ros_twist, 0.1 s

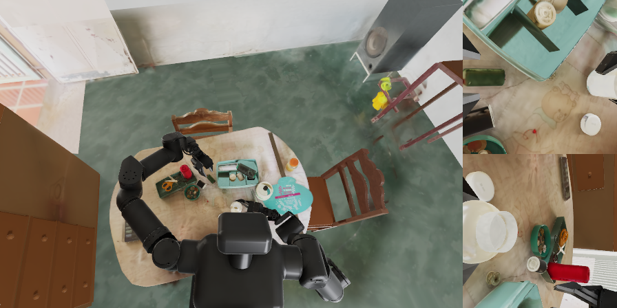R 234 9 41, 19 92 -34, 98 -20 0, 55. L 412 172 78, -33 -34 -88, -71 70 0, 35. Camera 17 40 1204, 41 1 -91, 5 -100 2

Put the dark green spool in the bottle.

right_twist: {linear: {x: 0.000, y: 0.000, z: 0.000}, angular: {x: 0.00, y: 0.00, z: 0.00}}
right_gripper: {position: 0.015}
left_twist: {linear: {x: 0.004, y: 0.005, z: -0.024}, angular: {x: 0.00, y: 0.00, z: 0.00}}
left_gripper: {position: 0.036}
